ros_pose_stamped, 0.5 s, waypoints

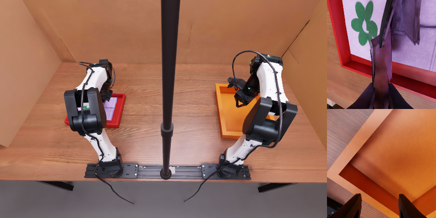R 276 -337 195, 0 0 -100, 65 -76 0, 36. L 319 378 142, 1 50 -87, -8 -87 -49, 12. Camera -190 30 845, 55 0 -84, 1 -100 0
right_pose: {position: {x: 0.2764, y: -0.3372, z: 0.1952}, orientation: {x: 0.939, y: 0.345, z: 0.000, w: 0.001}}
right_gripper: {position: 0.0361}
left_pose: {position: {x: 0.3190, y: 0.3775, z: 0.1419}, orientation: {x: -0.966, y: 0.040, z: 0.004, w: 0.256}}
left_gripper: {position: 0.0117}

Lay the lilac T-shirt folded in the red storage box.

right_pose: {position: {x: 0.2766, y: -0.3368, z: 0.1953}, orientation: {x: 0.939, y: 0.345, z: 0.001, w: 0.004}}
right_gripper: {position: 0.0362}
left_pose: {position: {x: 0.3134, y: 0.3455, z: 0.0999}, orientation: {x: -0.948, y: 0.013, z: 0.001, w: 0.319}}
left_gripper: {position: 0.0000}
